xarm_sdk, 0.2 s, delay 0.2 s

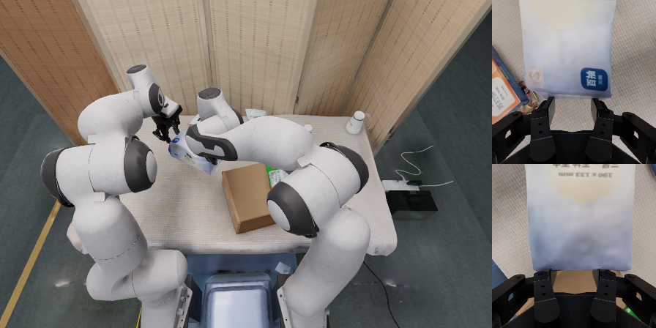R 467 72 234, -2 -1 -100, 86 -50 -1, 45. L 577 269 228, -6 -17 -98, -88 48 -3, 45. Camera -157 -24 1125, 55 -2 -83, 0 -100 2
right.set_servo_cartesian([467.4, 71.6, 234.5, -179.5, 1.0, 59.9])
right.set_gripper_position(449)
left.set_servo_cartesian([577.1, 269.1, 227.7, -178.5, -10.4, -118.8])
left.set_gripper_position(451)

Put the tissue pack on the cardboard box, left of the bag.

right.set_servo_cartesian([410.1, 41.6, 239.5, -180.1, -3.1, 45.4])
right.set_gripper_position(450)
left.set_servo_cartesian([556.2, 188.5, 238.6, -180.2, -11.3, -134.7])
left.set_gripper_position(450)
